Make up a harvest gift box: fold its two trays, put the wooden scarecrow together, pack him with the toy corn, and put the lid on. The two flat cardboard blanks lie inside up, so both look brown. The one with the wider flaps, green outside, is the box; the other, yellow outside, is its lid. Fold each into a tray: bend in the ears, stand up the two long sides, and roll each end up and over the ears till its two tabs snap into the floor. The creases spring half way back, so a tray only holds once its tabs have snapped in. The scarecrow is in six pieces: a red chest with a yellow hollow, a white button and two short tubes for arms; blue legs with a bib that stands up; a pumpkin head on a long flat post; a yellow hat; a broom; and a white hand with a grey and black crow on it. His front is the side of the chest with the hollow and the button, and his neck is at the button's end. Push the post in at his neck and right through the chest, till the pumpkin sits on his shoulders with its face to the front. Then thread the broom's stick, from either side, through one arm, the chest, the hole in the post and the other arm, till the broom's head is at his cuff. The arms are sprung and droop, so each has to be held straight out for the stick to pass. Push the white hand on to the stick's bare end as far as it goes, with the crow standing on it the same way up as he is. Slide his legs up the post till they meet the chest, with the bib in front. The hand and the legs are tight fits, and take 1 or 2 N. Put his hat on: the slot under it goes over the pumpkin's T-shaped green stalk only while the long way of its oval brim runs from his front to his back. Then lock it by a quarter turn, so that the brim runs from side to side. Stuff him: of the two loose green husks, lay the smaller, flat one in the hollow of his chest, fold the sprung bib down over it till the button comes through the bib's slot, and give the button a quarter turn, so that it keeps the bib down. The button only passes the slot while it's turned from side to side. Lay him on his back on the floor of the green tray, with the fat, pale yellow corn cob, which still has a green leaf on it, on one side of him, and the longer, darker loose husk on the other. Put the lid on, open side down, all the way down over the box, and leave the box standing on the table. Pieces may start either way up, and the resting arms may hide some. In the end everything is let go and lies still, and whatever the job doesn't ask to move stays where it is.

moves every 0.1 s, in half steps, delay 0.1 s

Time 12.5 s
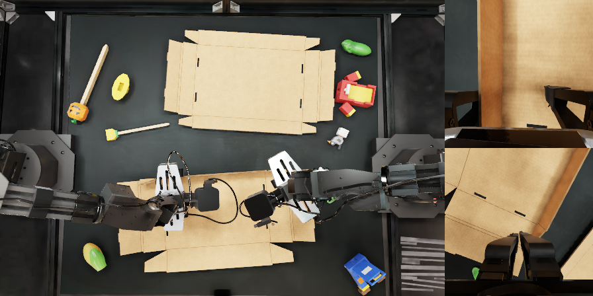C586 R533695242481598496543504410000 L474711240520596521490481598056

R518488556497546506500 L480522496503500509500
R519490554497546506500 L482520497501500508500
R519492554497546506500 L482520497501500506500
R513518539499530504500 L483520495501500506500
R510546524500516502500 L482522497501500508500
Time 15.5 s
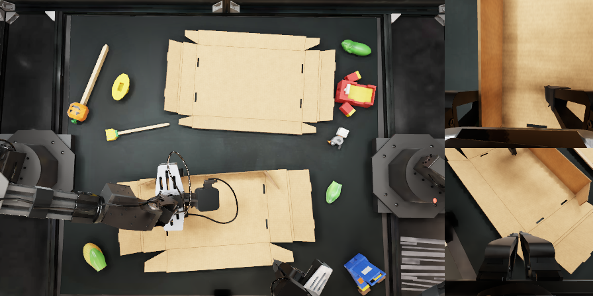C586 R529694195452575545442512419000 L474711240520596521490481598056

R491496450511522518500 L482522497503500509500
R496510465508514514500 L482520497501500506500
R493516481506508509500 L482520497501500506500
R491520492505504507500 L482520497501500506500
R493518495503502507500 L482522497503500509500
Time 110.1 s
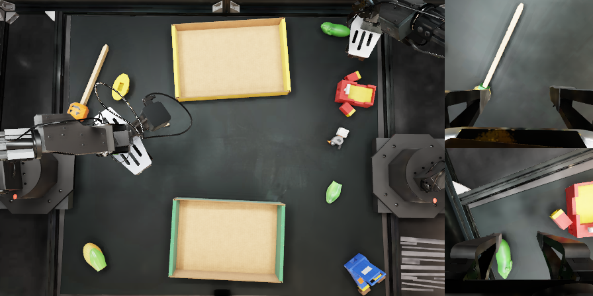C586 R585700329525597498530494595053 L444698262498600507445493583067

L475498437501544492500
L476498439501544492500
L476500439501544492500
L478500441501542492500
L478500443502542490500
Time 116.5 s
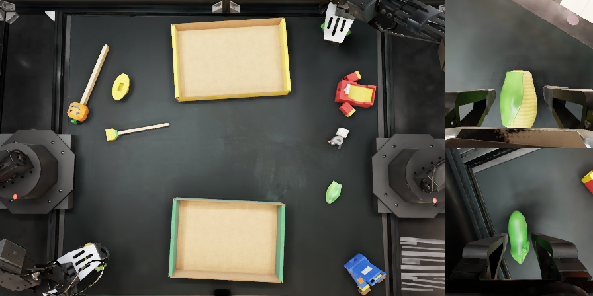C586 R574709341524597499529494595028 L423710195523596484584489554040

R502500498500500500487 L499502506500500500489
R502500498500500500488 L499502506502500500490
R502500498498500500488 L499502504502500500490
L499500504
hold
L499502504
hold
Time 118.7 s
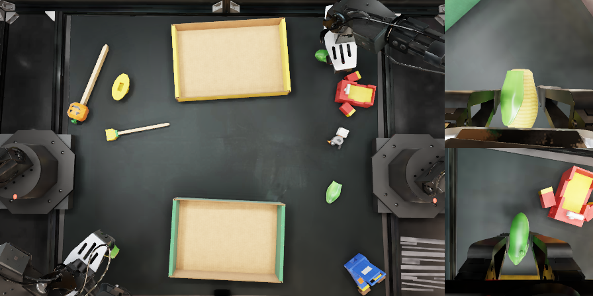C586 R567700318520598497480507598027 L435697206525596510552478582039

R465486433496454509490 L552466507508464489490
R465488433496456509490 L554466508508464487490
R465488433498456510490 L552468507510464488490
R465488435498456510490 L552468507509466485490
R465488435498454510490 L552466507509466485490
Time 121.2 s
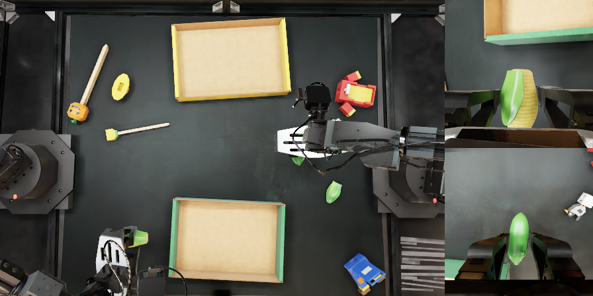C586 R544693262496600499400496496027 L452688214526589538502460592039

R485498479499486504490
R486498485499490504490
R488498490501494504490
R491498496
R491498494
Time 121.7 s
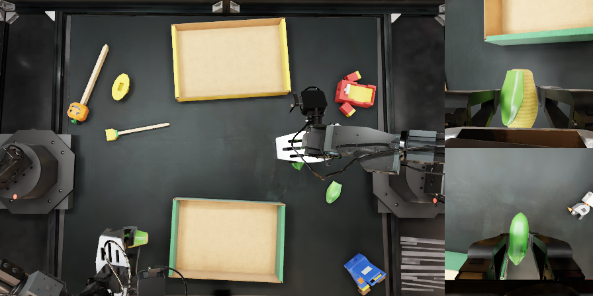C586 R543693260495600499401495490027 L452688214526589538502460592039

R492498497
R492500497
R494500497
R496500497
hold
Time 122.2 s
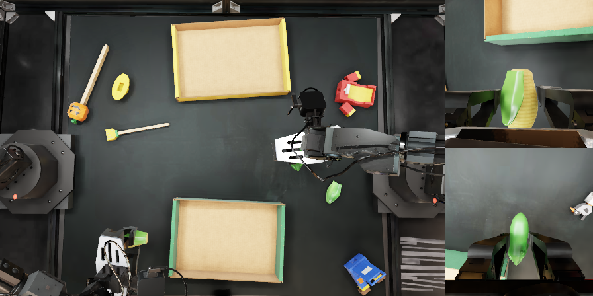C586 R542693259494600499401494489027 L452688214526589538502460592039

hold
R490498478500486502490
R479496456499470506490
R472494438498458510490
R471494436498456510490
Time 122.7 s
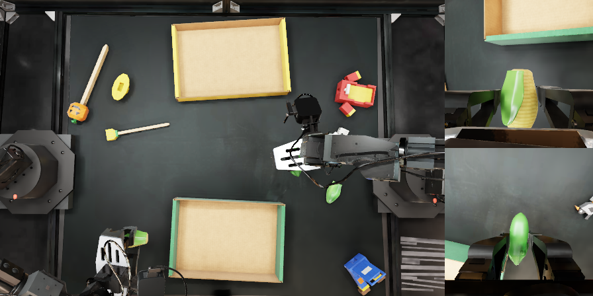C586 R540693253492600498404491475026 L452688214526589538502460592039

R469492434498456510490
R467492433498456510490
R467492433498456512490
R468494431498456510490
R466492431498456512490
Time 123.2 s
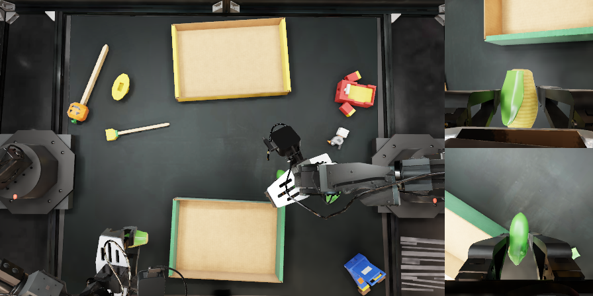C586 R535691239486599493419485443026 L452688214526589538502460592039

R466492429500456512490
R466492429500456512490
R466492427498456512490
R465494425498458514490
R463494424498458514490
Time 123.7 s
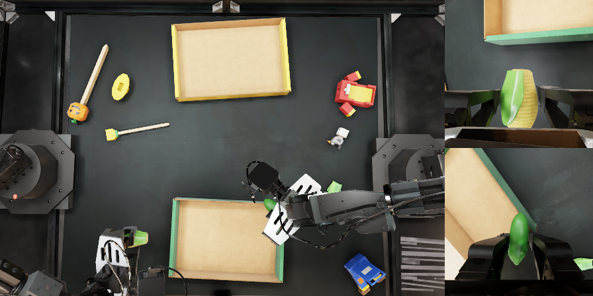C586 R529690223481597487445479420026 L452688214526589538502460592039

R463494420500456514490
R461496420500456514490
R462498418500458514490
R462500416497458516490
R474498442498472510490
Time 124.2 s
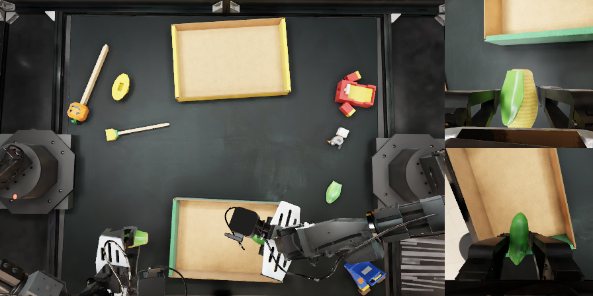C586 R522691206477595481477475406026 L452688214526589538502460592039

R472498442498474512490
R467498435498470514490
R471498446498476512490
R484512465499488506490
R489524482
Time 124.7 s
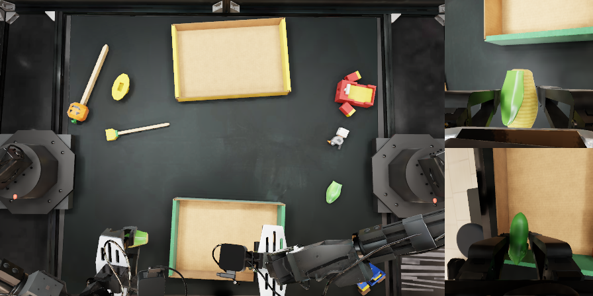C586 R518693195476594476496475403026 L452688214526589538502460592039

R490540486
R492544486
R498546489
R499540492
R501524494
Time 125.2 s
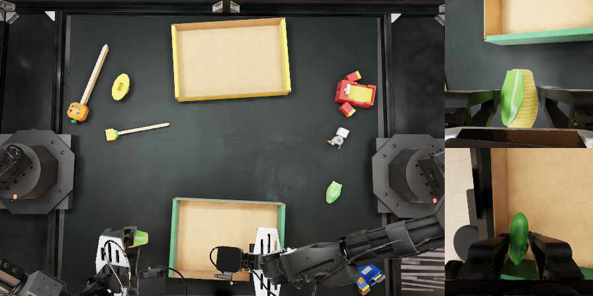C586 R516701193474594476496474403026 L452688214526589538502460592039

R503520496
R503520494
R501520494
R501518496
R503516496
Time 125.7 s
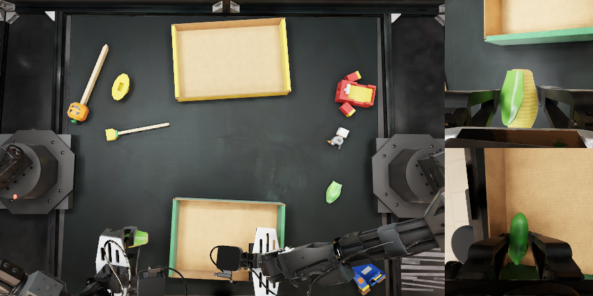C586 R516705193474594476496474403026 L452688214526589538502460592039

R501514496
R503516494
R503514496
R503508496
R502504498
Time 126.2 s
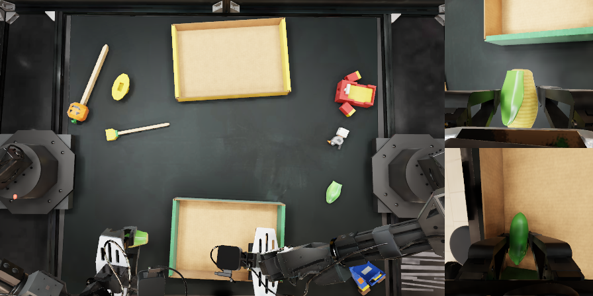C586 R516708192474594476496474403026 L452688214526589538502460592039

hold
hold
hold
hold
hold
hold
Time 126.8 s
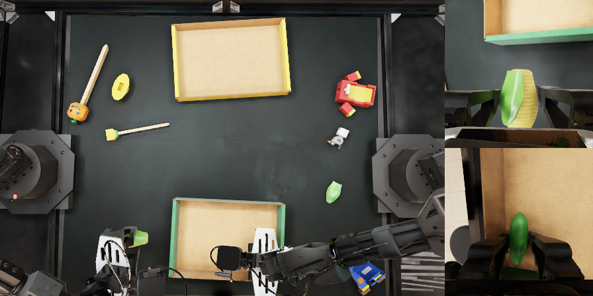C586 R516708192474594476497474403026 L452688214526589538502460592039

R502502500500500500514
R502502500500500500512
R500500500500498500508
hold
hold
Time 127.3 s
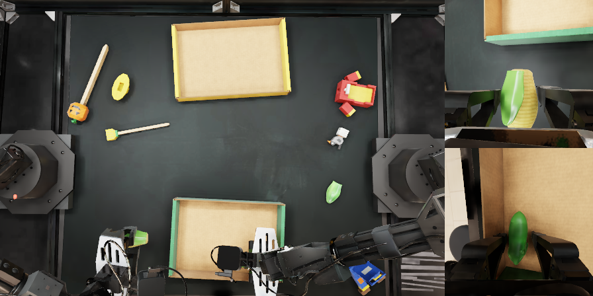C586 R517709192475594476498474403037 L452688214526589538502460592039

hold
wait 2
R499470506
R500440510
R496432509
R488418510497502504500
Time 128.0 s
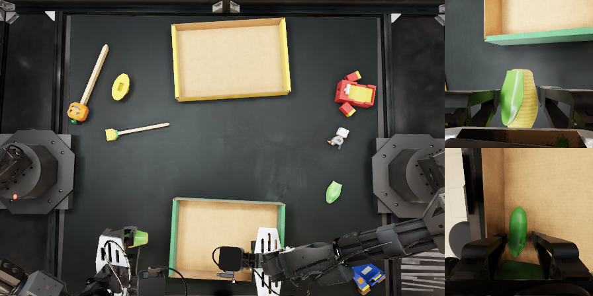C586 R519704193477594476499475403037 L452688214526589538502460592039

R487410514497504504500
R485418516497504506500
R499440528495514503528 L530500501502498500490
R513460541496524499528 L558502506504496503490
R525472553495530495516 L579506512505492505490
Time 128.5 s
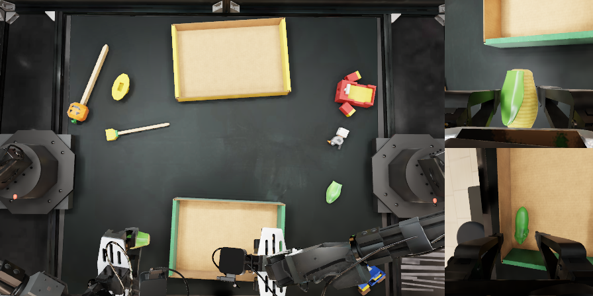C586 R520692196476594476492474404062 L456687213526589538502460592039

R517484540496520497500 L557506512503492505490
R518486538496520497500 L557506510501494504490
R525488543497524493500 L566508508501496504490
R530488548495530493500 L579508510501496504490
R520492538497520495500 L557506510
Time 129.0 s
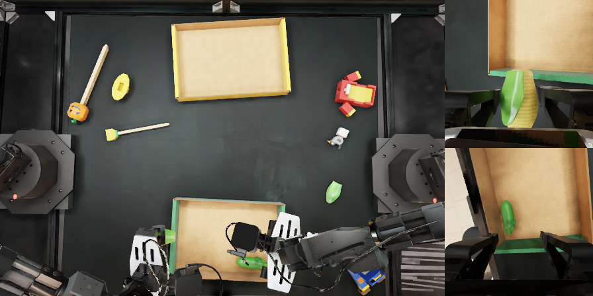C586 R525690205477595478474472407064 L471688215522589540500459591039

R518494538497520495500 L557506510
R523494541497524493500 L568506506
R530496548497530493500 L580506508
R520496536499522496500 L555504512
R520498536499520496500 L557504510
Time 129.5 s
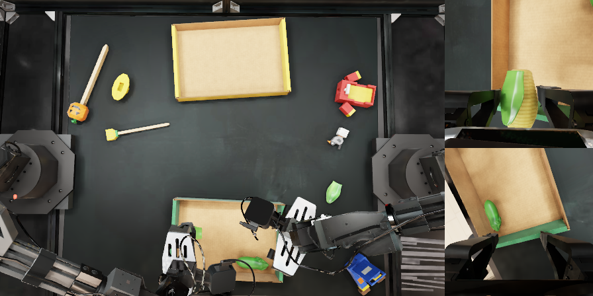C586 R530689213478595480458472414064 L485689217521589540499459591039

R523500541497524495500 L568504506
R528500548497530493500 L582506509
R518500536497522495500 L557504512
R520500534499520496500 L557504510498500500490
R526502539497524493500 L568504506498504498490
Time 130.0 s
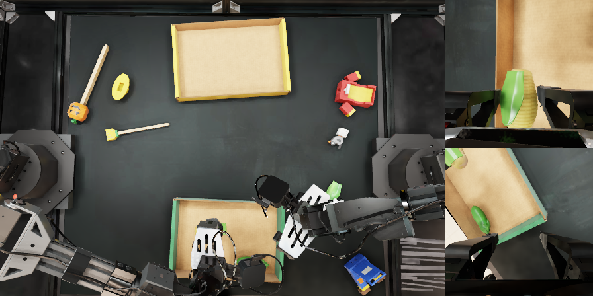C586 R535690219478596481444472422064 L498690218521589541500459591039

R528502546497530493500 L582502509
R518502536499522496500 L555502510
R521504532499522496500 L557502510499502496490
R524504535497524495500 L570500508497504493490
R527504543497530493500 L584498509497506493490
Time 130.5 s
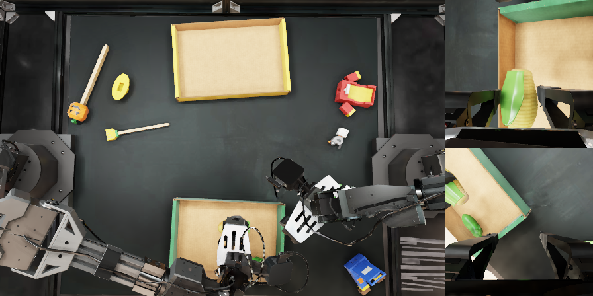C586 R540690226479596483431473433064 L513691219524589539502459591039

R518504534499522496500 L557498510
R524506539497526493500 L529512509
R534508547495534493500 L511528506
R536508557495544493500 L507550507
R536508557495544493500 L501572514
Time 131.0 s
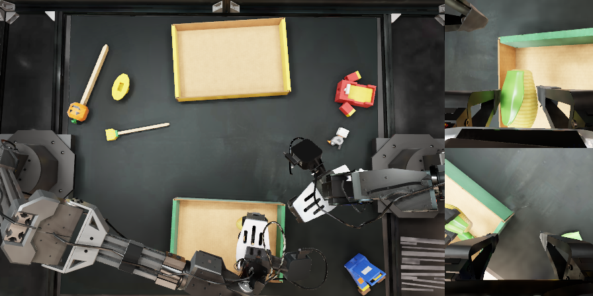C586 R546690235479596485416474452064 L520695220527589538503460592039

R529508540497530493500 L499560516
R529508540497532493500 L499548516
R535510545497538493500 L497542516
R539510554495544493500 L498538512
R538510558495546493500 L498530510
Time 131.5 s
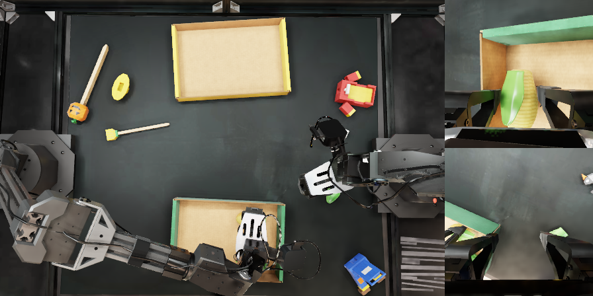C586 R553691244478597488406476478064 L520706222527589538503460592039

R535510553495546493500 L497518508
R534512551495546493500 L496510509
R530512550495546493500 L498506510500498500514
R527512554495546493500 L497506508500498500510
R523512553494546491500 L497504508500498500506
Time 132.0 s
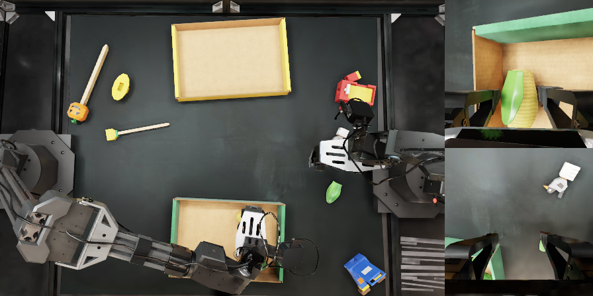C586 R559692255477597492403478512064 L520708222527589537504460592049

R521512553494546491500 L497504508
R516510533495530493500 L499500506
R514510525497520493500 L500484502
R511510516497516493500 L500472498
R511510518497516495500 L503464496
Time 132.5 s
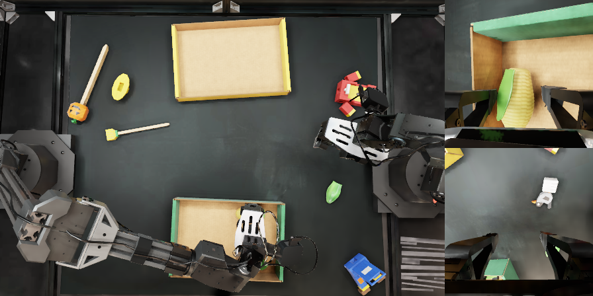C586 R561693262478597494408481534064 L519708223525589538503460591049

R511510516497514495500 L505458493
R510510514497514495500 L510454488
R510510512497512493500 L511452486497502493500
R510510510497512493500 L508454487497502493500
R508508512497510495500 L511452486497502493500
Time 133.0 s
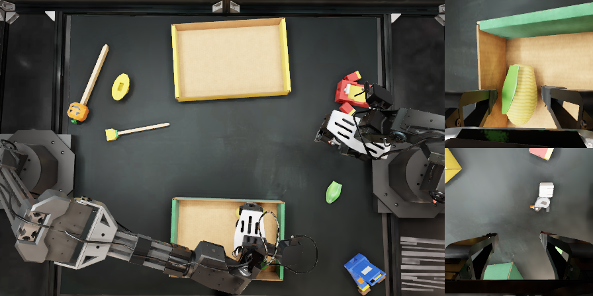C586 R562693265478597495411482541064 L519705224524589540502459591049

R508508510497510495500 L509454485497502495500
R506508509499508496500 L509460485497502495500
R505508505499504496500 L509468485497502495500
R505508505 L511470486497504493500
R505506505 L510472488497504493500
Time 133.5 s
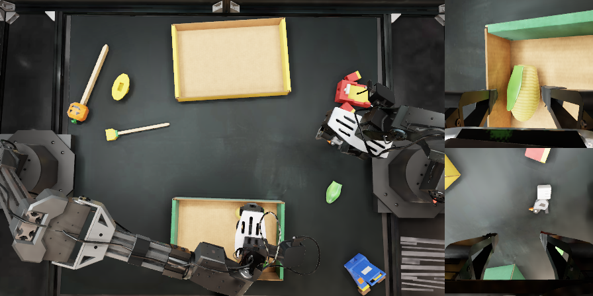C586 R563693266478597495412483544064 L519703224523589540502459591049

R504506503 L508472487497504495500
R504504503 L506472487497504495500
L506478489
L504486491
L501494492
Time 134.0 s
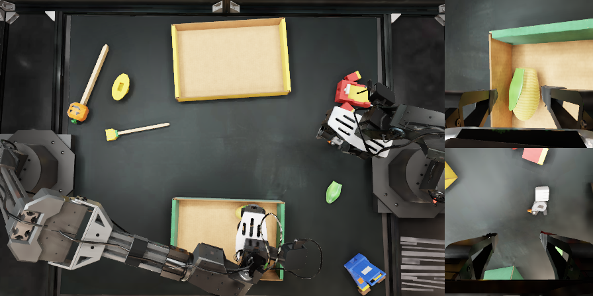C586 R563694266480598495412484545064 L520700223526589538502460592049

L501498496
hold
hold
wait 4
R505502515498514500500 L501470496
R511502528496528497500 L501440492
